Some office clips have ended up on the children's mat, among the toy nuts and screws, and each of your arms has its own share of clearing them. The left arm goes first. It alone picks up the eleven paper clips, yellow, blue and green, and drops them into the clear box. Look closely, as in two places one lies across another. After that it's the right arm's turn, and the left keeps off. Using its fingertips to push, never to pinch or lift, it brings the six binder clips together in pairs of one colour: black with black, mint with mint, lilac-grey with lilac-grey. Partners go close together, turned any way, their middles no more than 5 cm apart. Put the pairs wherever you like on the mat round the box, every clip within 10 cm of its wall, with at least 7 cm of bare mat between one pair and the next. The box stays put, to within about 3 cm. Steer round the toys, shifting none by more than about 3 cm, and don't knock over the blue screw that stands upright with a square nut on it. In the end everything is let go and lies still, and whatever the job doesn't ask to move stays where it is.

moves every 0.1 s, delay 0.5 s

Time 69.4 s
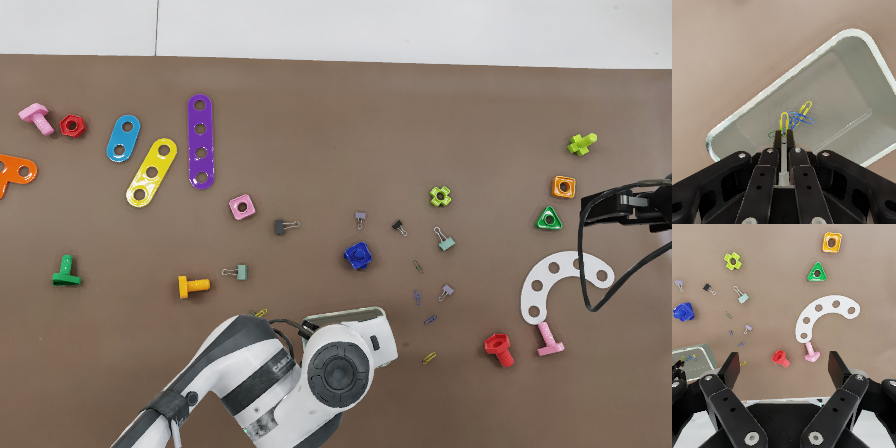C581 R590637272499600498600501492088e601581154 L503711228500600500588499452007e422588161

L498502498
L499501499
hold
hold
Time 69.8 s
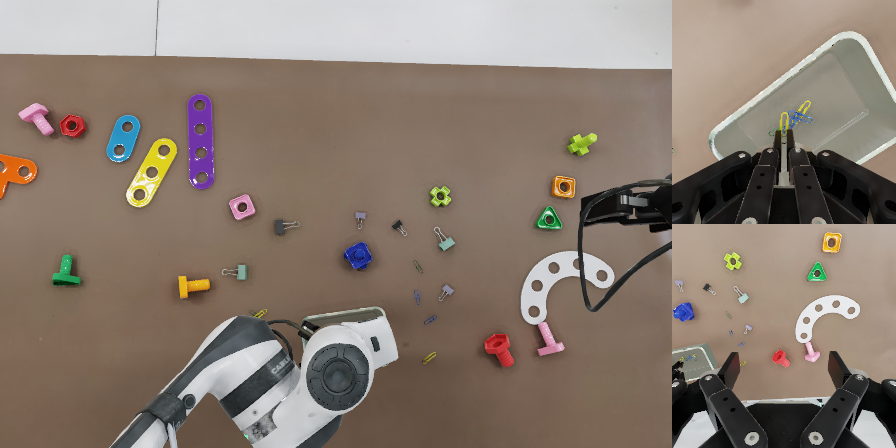C581 R590637272499600498600501492088e601581154 L502710227500600500588500452007e421587161

hold
L500500500500500500515
L500500500500500500515
L500500500500500500515
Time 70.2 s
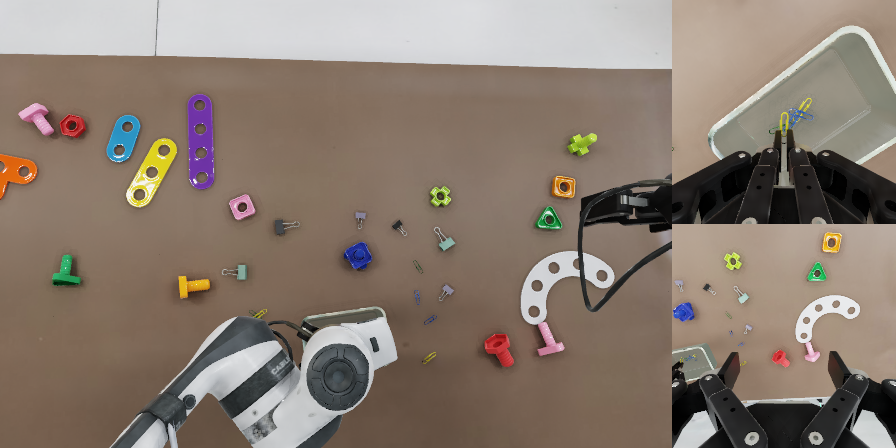C581 R590637272499600498600501492088e601581154 L502710227500600499588500452007e421587161

L500500500500500500505
hold
hold
hold
hold
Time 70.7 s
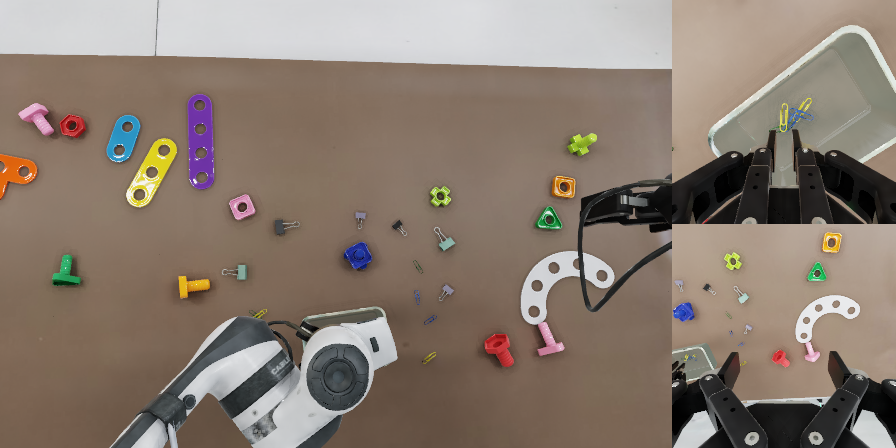C581 R590637272499600498600501492088e601581154 L502710227500600499588500452022e421587161

hold
hold
hold
L499487500500501500500
